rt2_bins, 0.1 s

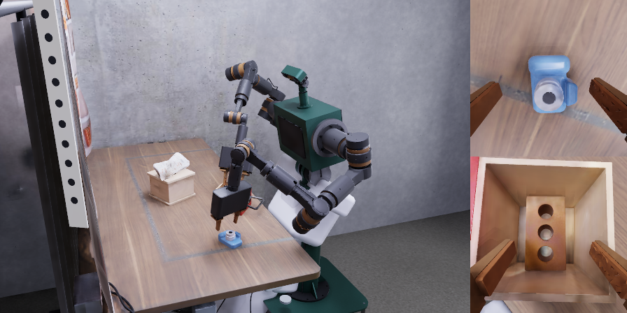R 406 124 94, 33 35 -88, 75 -66 2, 61. L 525 399 75, 8 -20 -98, -93 -36 0, 71. Camera 963 1674 817, -32 -88 -34, -94 34 0

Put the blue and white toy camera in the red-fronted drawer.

0 128 116 141 129 128 128 43 128 128 128 128 128 128 0
